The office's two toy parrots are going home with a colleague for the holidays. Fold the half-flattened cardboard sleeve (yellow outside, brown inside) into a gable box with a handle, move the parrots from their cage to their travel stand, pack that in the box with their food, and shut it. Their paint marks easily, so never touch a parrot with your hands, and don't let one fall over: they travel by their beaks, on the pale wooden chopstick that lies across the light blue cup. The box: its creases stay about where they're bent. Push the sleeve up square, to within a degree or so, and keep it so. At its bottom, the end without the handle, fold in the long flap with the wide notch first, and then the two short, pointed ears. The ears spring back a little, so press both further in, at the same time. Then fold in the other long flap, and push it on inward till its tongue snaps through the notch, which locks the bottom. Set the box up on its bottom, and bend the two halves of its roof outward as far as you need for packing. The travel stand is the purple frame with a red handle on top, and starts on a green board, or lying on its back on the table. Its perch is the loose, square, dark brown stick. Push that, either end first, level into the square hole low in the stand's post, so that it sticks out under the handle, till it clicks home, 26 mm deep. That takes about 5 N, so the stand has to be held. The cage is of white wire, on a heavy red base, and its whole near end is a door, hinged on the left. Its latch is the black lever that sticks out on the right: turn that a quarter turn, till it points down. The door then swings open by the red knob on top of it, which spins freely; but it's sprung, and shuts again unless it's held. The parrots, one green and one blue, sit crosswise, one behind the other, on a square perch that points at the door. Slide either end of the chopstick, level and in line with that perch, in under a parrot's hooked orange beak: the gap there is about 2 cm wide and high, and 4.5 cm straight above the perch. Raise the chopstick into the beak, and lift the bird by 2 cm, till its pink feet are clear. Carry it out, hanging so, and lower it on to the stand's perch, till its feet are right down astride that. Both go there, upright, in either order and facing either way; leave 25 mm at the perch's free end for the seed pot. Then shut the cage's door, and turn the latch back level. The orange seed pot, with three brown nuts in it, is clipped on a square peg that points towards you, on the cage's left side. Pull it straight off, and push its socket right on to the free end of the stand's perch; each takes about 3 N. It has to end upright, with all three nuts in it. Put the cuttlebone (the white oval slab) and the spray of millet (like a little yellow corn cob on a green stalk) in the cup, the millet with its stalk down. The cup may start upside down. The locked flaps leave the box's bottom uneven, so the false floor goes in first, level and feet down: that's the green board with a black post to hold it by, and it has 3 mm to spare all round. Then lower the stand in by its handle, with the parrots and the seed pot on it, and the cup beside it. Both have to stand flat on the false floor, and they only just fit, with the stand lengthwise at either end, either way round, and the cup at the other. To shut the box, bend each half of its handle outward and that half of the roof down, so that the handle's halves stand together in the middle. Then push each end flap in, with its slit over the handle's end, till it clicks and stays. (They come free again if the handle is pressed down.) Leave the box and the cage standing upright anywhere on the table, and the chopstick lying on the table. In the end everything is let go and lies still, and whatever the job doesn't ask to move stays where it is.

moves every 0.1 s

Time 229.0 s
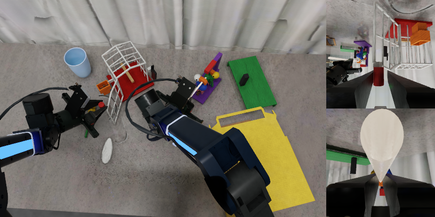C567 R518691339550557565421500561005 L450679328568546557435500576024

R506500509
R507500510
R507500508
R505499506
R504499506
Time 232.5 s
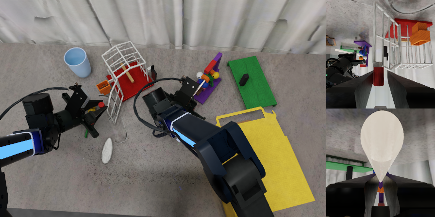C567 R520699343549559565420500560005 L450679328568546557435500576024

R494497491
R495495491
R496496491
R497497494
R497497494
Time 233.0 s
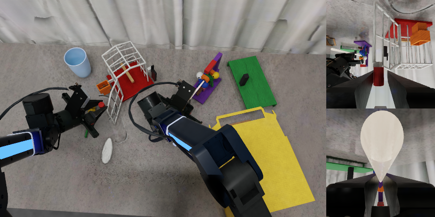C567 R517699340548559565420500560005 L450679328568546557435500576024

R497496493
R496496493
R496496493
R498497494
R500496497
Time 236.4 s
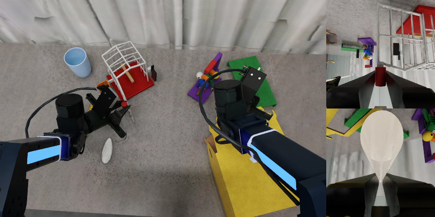C567 R557669334544558569415501553005 L468679328566547559433500575018

R520500506501495501496 L514499507501498499500
R525504506501495501496 L518499509500498499500
R536505507501496501496 L520499512500497500500
R523501506501496500496 L512499508
R520502507502495500496 L511499510500497499500
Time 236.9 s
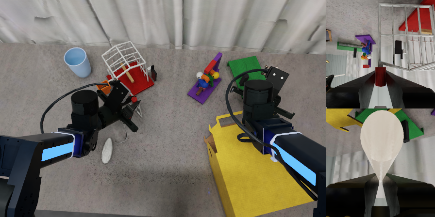C567 R571671335541558570414501550005 L476679332563547561430500572018

R525505507502494501496 L514499513501497499500
R535507507501495501496 L516499517501496499500
R523505506501496500496 L510499512500497500500
R520506506501495500496 L509499513500496500500
R525507507501494500496 L510499516500495499500
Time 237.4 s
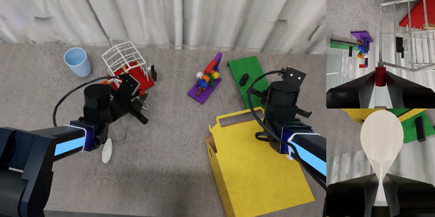C567 R585674337538558572412500547005 L482679339560547565427500568018

R535509506501495500496 L511499520501494499500
R522505506501495500496 L507499514500496499500
R519505506502494500496 L505499515500495500500
R525508507502494500496 L505499519500494500500
R533513505502495500496 L505499523500493500500
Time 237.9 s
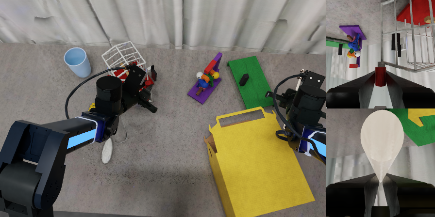C567 R599680337536559572410501544005 L485679347554547570421500562018

R522507505502496500496 L503499515500495499500
R518509504502494500496 L501499515500494499500
R522513504502493499496 L500499520500493500500
R529520501502494499496 L499499524500491500500
R519512502502495499496 L499499516500494500500
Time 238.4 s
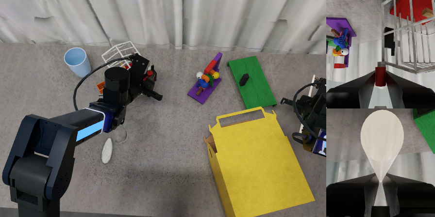C567 R612688336533560573409501540005 L486679356547547575415500553018

R515513502503494500496 L497499516500494499500
R518517501503493500496 L495499519501493499500
R524525497502494500496 L495499522501491499500
R517515499502495499496 L496499515500494500500
R514514501502494499496 L495499511500495500500
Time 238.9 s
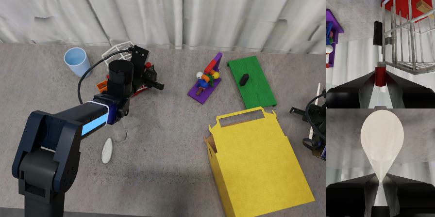C567 R621697334529559575407500536005 L484679363539547579411500545018

R517518501503493499496 L496500510500496500500
R523526496502493500496 L495499511501495500500
R515517497501495500496 L497499507500497499500
R511514500502495499496 L499499504500498499524
R512517502503494499496 L500499502501499500524
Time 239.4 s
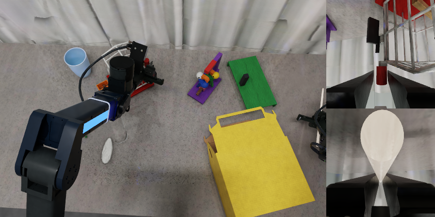C567 R630707333525559577405500531005 L483679367535546581408499540032

R510522499502494500496 L500501500500500500516
R507519499501496500496 L501503499
R500513503502496499496 L496494488
R497512504502497499496 L491484478
R497511503502497499496 L490475475
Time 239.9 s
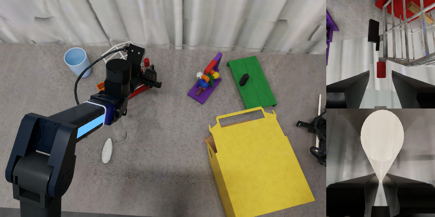C567 R633716331524559577404501529005 L481675362534547581408499539041

R497506504502497500496 L494481485
R497501504502498500496 L499494493
R497498503502498500496 L501502497
R497499502502498500516 L501502498
R498500502502498500516 L501501498
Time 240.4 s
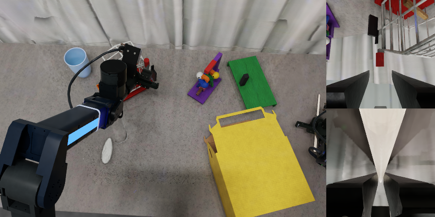C567 R633717332524559577404501529013 L479672360534546582408499539041

R498500502502498500512 L502501498
R497500502 L502501498
R497499502 L502501498
R497499502 L502501498
R498499502 L502501498
R497499502 L502501498
R497499502 L502501498
R497489502
